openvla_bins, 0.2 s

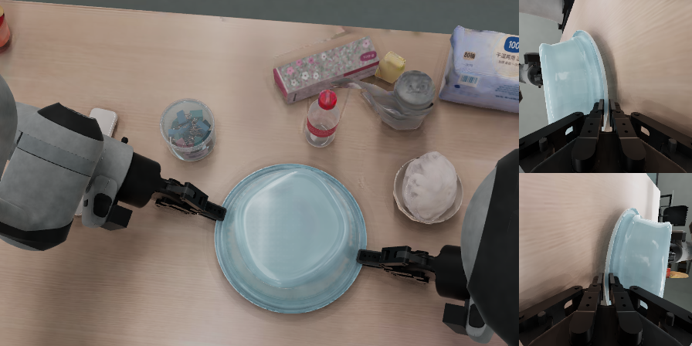R 172 133 855, -84 -7 54, -48 -39 -79, 7. L -75 61 880, 83 38 40, -48 14 87, 7. Camera 883, 0 -31 -95

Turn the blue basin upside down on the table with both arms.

129 127 128 126 129 130 59 128 128 128 128 128 127 59
